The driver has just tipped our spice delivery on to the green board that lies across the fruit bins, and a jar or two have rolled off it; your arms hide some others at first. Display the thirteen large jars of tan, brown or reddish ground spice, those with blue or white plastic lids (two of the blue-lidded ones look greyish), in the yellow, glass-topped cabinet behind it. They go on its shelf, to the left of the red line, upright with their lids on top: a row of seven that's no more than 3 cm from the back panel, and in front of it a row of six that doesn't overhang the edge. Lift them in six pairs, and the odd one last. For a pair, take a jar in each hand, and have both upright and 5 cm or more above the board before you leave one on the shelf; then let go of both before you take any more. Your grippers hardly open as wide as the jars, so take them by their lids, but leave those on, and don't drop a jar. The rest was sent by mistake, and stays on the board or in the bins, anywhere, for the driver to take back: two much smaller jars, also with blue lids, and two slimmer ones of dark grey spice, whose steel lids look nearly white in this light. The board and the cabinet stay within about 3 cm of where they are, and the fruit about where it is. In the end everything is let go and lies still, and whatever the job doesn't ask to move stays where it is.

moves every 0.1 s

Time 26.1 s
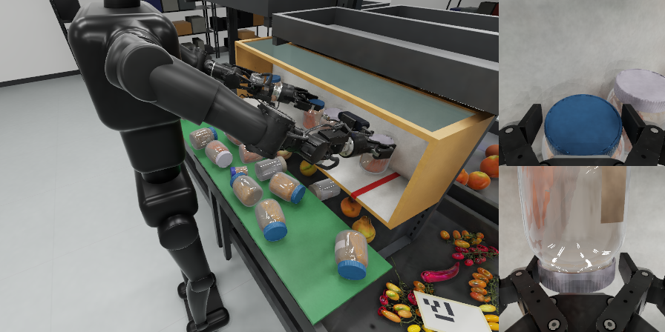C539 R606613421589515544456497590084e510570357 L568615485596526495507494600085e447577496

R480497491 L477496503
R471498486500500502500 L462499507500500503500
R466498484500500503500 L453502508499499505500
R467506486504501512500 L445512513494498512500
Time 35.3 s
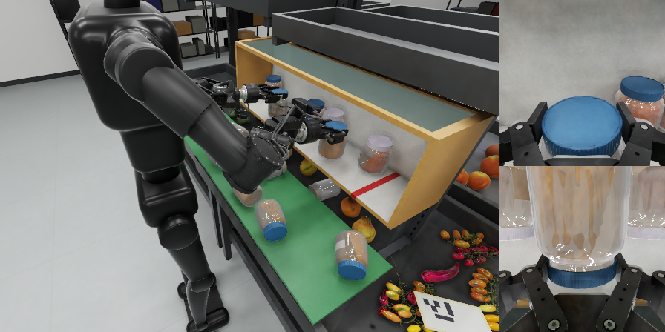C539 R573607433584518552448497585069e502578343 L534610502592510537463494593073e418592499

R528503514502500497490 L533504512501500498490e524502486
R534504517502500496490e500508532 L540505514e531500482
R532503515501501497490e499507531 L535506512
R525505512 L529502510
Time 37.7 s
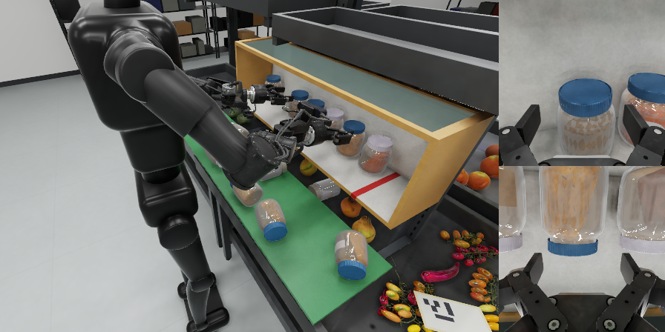C539 R575611436579519558440502580086e502579345 L539614507594514531470488595086e419591500

R459517492480481503500 L451521522509512519500
R454520494478480504500e502482470 L448524525511512521500
R451521496478480504500e503482477 L446526531512511523500
R451521495477481504500 L445526532511511524500
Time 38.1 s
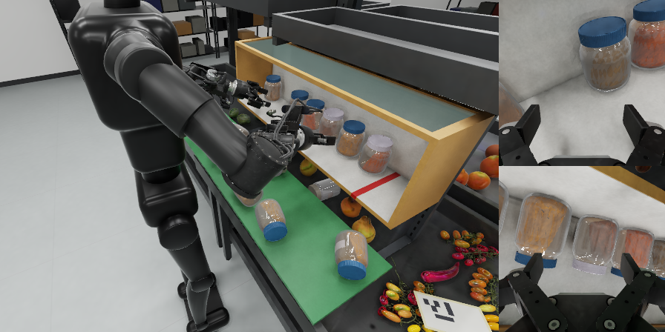C539 R555621434559543568420520557086e503572334 L518624517590540518494470595086e403579515

R449522497477480504500 L444525534511511524500
R449520498477480503500 L444525534511510524500
R448521497477480503500 L443524535511509524500e480464516
R446520497478479504500 L444522534511509524500
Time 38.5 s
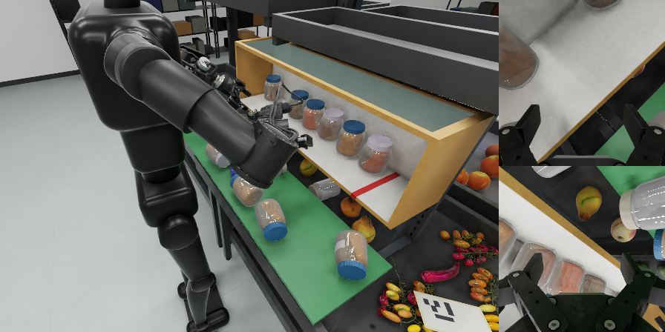C539 R533631431537569562407529522086e507565334 L495634529573567513521459589086e393564524

R445521495478479504500 L443521534510508523500
R445521496478479503500 L443520534510508523500
R444521495478479503500 L443520535511508524500
R443520494478478503500e516487542 L443518534511508523500
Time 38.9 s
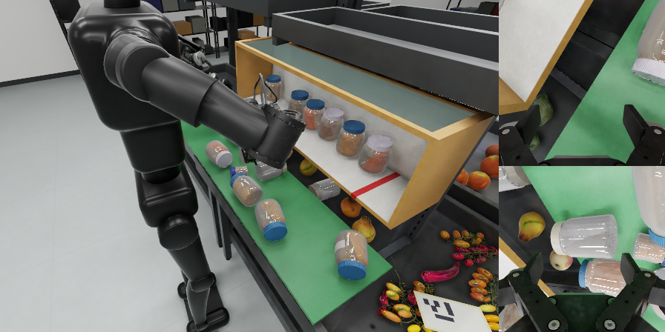C539 R510641427517588544404525485086e512562344 L471642541548586516546459579086e391553527

R447519494480480502500e514486546 L446517532509507522500
R453517494482481501500 L447516531509506521500
R461515494485484501500 L456512526508505518500
R466514494487487501500 L462510521507504516500
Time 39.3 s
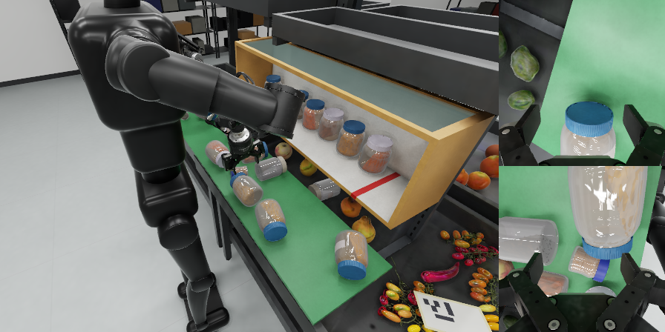C539 R491648423506597523411516457086e515559360 L451648552524594523564467570086e391549528

R475511496491490501500e500491533 L474507515505503511500
R484507498494492500500 L481505511504503508500
R493503499497497500500 L491502507502502504500
R497501499 L498501503
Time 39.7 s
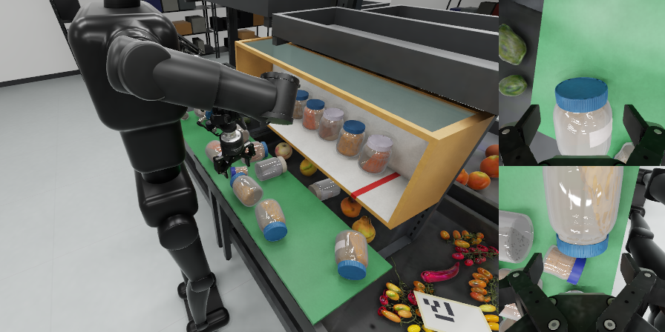C539 R485650421504599516415512449086e514558369 L445650555515595526569471566086e392548529

Re501496504
Re501496504
hold
hold
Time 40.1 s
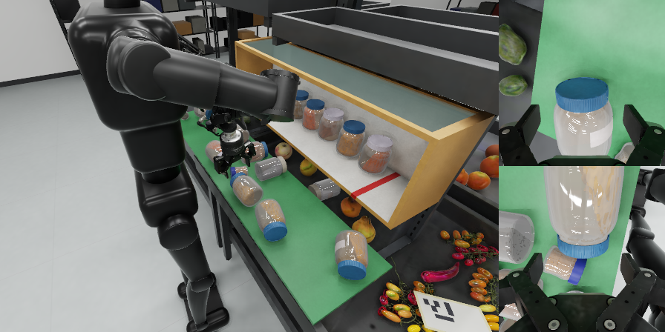C539 R485650421504599517415512449086e514557370 L445650555515595526569471566086e392548528

hold
hold
R500509501 L501508502
R501517503 L502516503
R501522502e496500516 L502521503
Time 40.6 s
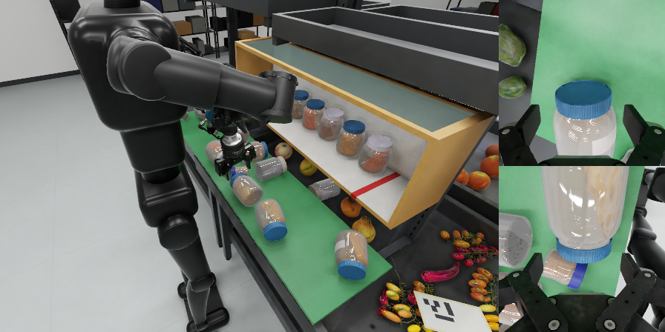C539 R485655422503599517415512449086e514558371 L446654556516595526569470566086e393551528

R501523502e496498518 L502522504
R505520503 L502521504
R504519503 L502520505
R501519502 L501519504
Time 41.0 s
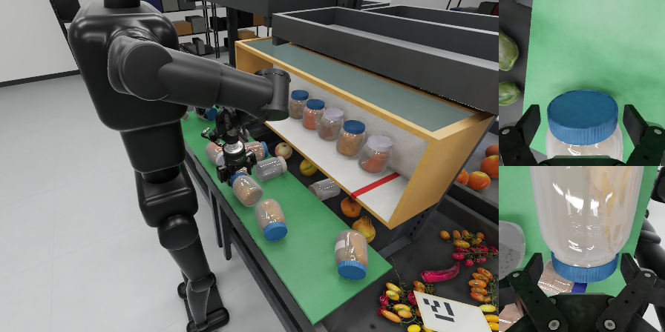C539 R486663424504599517415512449086e512559377 L447662558516595526569471566086e397557527

R500518501 L501517504
R500510500500500500460e497502507 L500510502500499500460e508503500
R500504499500500500460e499498505 L499504501500499500460e505498501
R502500501500499499460 L501499502501500500460
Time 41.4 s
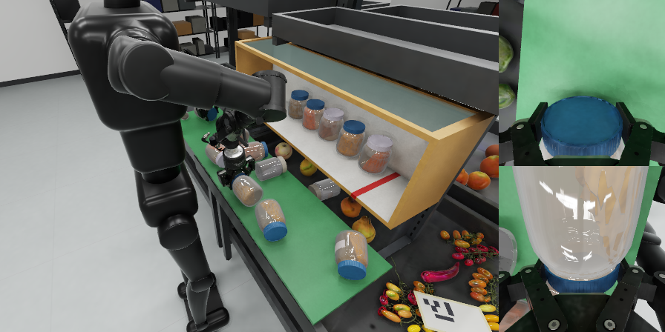C539 R486666424503599516415511449071e510561378 L447666559515595526569471567072e399559527

R502500501500499499460 L500499502501500500460
R502500501500500499460 L500499501500500500460
R502499501500500500460 L501499501500500500460
R502499500
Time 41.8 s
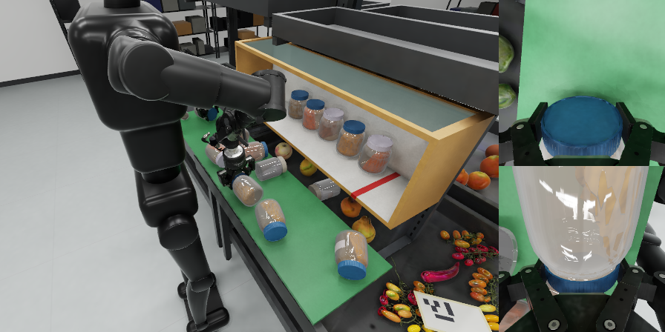C539 R486666424504599516415512448071e510561379 L447665559515595526569471566072e400559527

hold
hold
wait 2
R500490500 L499489500
R500479500 L499478500
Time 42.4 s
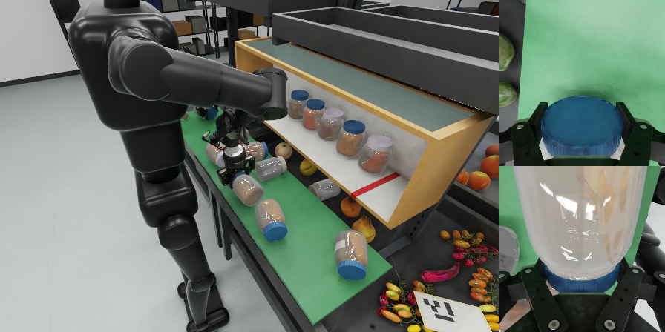C539 R486665423503599516415511448071e511560379 L447664559515595526569471566072e399558527

R503470503503502500490 L505468499499499496490
R505467505506503501490 L510465496498497492490
R513467509514506502490e513476474 L518464491496494486490
R520468514521510503490e512479462 L524464486495491480490
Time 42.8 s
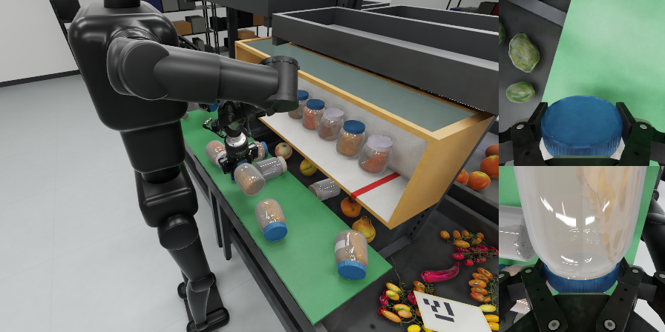C539 R489651427502595530412516456071e516551370 L452649556528593524559464572072e392548528

R527467513524512503490 L532460480494489476490
R529465515525513503490 L535457476493489474490
R531464515526514503490 L539456473493489473490
R532464516527514503490 L539457472493488474490
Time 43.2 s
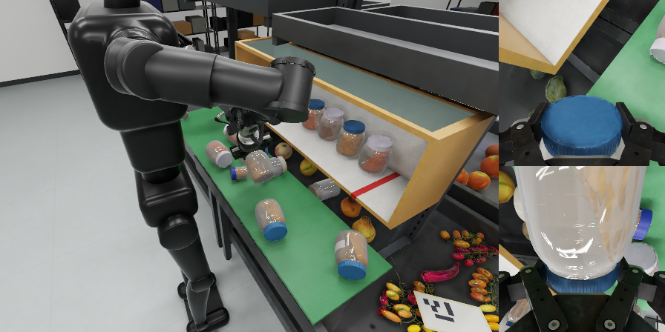C539 R501636435507578563405524481071e517548351 L467632546557579523529454584072e385542527

R534465515527514504490 L541458470492488474490
R535466515527514503490 L542458470492488473490
R537467514527514502490 L544461470492487472490
R536468514527514503490 L545465469491487472490
